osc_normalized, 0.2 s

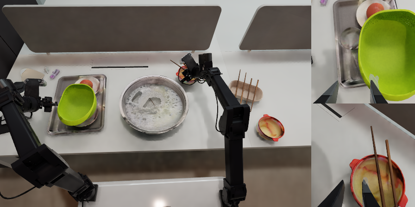R 615 -126 133, 61 44 -66, 68 -72 15, 26. L 316 499 227, 57 0 -82, 1 -100 0, 43. Camera -97 24 915, 54 1 -84, 4 -100 2

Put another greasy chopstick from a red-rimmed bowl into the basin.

[0.066, -0.074, -0.032, 0.001, -0.027, 0.030, 0.41, 0.000, 0.000, 0.000, 0.000, 0.000, 0.000, 0.00]
